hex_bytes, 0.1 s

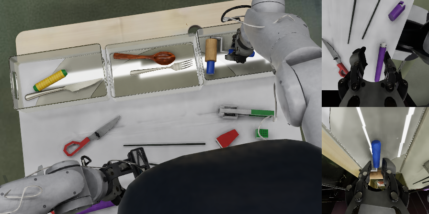R 215 1095 337, -12 99 0, -5 -1 -100, 28. L -89 1032 -37, 41 91 2, 36 -14 -92, 48. Camera 1117, 0 99 16, 100 0 0

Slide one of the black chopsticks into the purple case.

800800800800800800C3B80080080080080080097F
